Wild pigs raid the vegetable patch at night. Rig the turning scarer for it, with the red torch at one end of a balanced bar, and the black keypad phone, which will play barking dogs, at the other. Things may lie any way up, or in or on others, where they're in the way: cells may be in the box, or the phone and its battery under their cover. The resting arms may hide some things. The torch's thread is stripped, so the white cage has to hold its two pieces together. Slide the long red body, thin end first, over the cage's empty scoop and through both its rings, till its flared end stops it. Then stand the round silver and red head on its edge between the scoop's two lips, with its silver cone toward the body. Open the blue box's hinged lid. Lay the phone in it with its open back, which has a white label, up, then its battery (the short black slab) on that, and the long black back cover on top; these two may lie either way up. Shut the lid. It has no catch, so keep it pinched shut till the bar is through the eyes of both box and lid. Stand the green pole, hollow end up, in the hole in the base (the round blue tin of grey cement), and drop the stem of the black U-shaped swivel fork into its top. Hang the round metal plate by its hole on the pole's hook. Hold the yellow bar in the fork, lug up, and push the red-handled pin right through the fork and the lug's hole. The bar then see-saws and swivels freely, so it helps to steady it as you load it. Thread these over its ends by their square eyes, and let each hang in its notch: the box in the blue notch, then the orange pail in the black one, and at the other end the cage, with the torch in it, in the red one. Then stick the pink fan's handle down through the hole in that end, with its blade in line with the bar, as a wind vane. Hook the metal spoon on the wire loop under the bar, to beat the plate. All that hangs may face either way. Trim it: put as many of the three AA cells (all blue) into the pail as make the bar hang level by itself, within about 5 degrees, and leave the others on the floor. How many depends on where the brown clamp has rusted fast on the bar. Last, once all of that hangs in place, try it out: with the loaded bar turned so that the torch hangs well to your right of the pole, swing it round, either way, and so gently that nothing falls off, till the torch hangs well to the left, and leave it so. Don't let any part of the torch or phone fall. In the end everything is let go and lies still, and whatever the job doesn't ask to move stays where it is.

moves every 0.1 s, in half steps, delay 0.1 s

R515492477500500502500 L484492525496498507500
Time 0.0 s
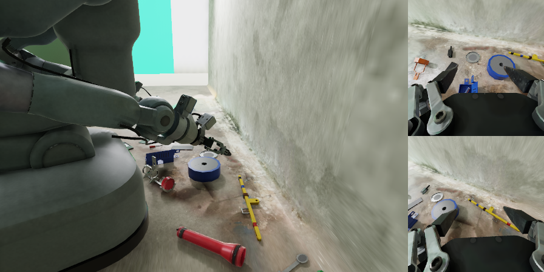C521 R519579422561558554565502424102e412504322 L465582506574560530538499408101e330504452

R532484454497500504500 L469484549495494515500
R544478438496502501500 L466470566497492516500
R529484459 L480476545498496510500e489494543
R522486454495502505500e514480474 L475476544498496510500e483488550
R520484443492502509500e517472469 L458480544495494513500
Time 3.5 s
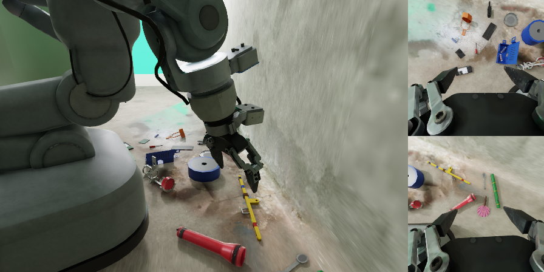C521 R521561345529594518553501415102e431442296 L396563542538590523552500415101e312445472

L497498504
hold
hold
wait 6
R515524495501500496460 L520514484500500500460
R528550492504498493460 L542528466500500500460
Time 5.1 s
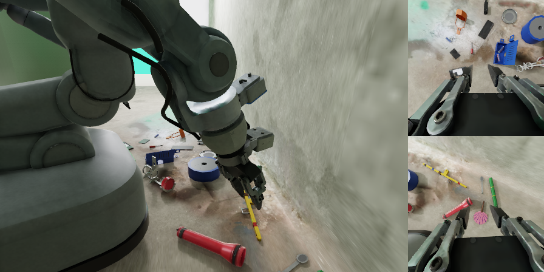C521 R529573342535591523555500417047e440448293 L404570535536590524552502414032e312453475

R521542488 L539524461
R520542492503498496500 L538526465498506502500
R530552492506496493500 L544536466499508504500e519526584
R532562484506498493500 L556542457497510504500e531530607
R519542486 L533528468497506504500
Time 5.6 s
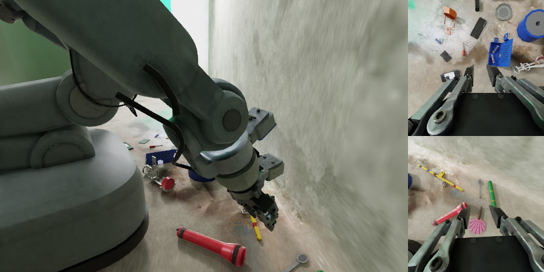C521 R537585340540587528557501418045e447456292 L415578526534591522548503412029e316459492

R521542488503498495500 L530530472497506505500
R530552492506496491500 L541542472498510508500e552534605
R532564484506498493500 L552546468498514508500e573536630
R519544488e515540505 L527532477498510508500
R521542486503498496500e513544507 L529534479498510508500
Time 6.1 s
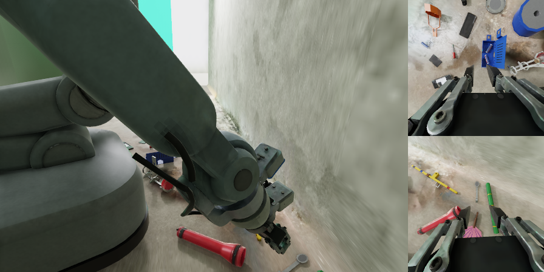C521 R543596339544583533559501419045e455464293 L424587520531593518541504409029e326466514

R531552490506496493500 L537546477500514510500e570550574
R536564483504498491500 L548552477500518512500e568572555
R523542486 L528536485498512508500
R523544486503500496500 L533536489498512508500
R533554490506496493500 L535550487497518514500e544578503
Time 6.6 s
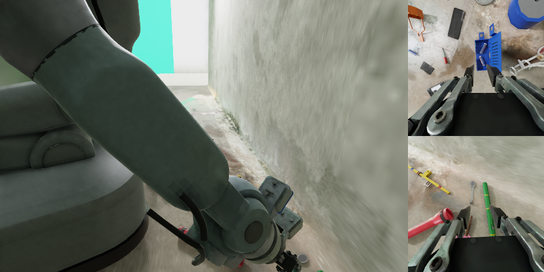C521 R550608336548579537561500421045e459478296 L433597515524596514529507405029e340480526

R536564483506498491500 L550554484498518512500e580556545
R537566479506498491500 L544552495498520512500
R539566480506498491500 L532552503497524514500
R541566478504500491500 L529552508499522516500e612498570
R526540483 L526554514499524516500
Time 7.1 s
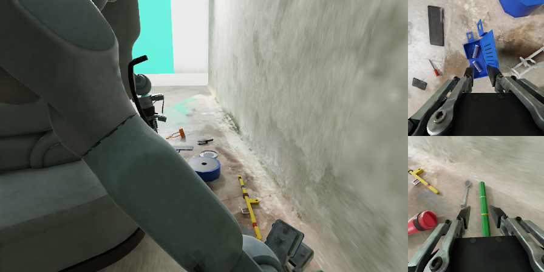C521 R559623334553572545564500423045e463496304 L443611511515599507511505401029e359491536

R510514490 L527550520499524514500
R503500496 L518544522500520512500
L509526516500512508500
L503524517498508508500e548488516
L502524511496510507500
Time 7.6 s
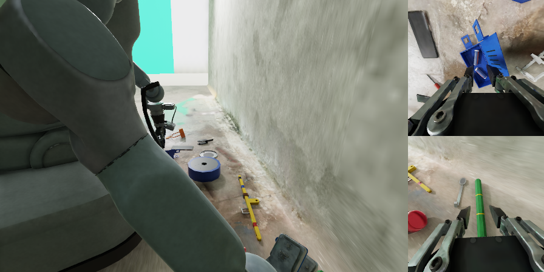C521 R560627332554571544564500423045e464502307 L449621514506600503494503400029e381490546

L505522515499510506500
L501518513501508506500
L502516511501506504500
L500514508499506504500
L498516508499506504500e539486510
